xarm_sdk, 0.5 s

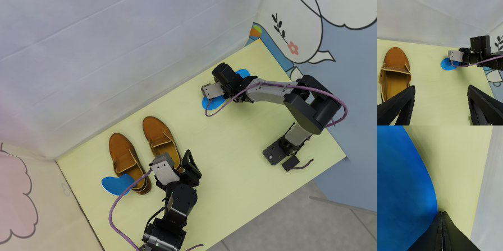R 361 -263 13, 49 -10 -87, 86 -13 50, 0. L 197 57 290, 65 -53 -55, -26 -83 49, 61. Camera 160 53 1051, 13 -10 -99, -60 -80 0
right.set_servo_cartesian([361.1, -263.3, 13.0, 150.0, 1.2, 81.0])
right.set_gripper_position(0)
left.set_servo_cartesian([196.8, 57.0, 289.7, 138.3, -42.6, 13.5])
left.set_gripper_position(574)

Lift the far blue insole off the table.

right.set_servo_cartesian([333.3, -265.0, 10.4, 153.8, 1.0, 81.2])
left.set_servo_cartesian([196.6, 56.8, 289.8, 138.2, -42.6, 13.5])
left.set_gripper_position(569)
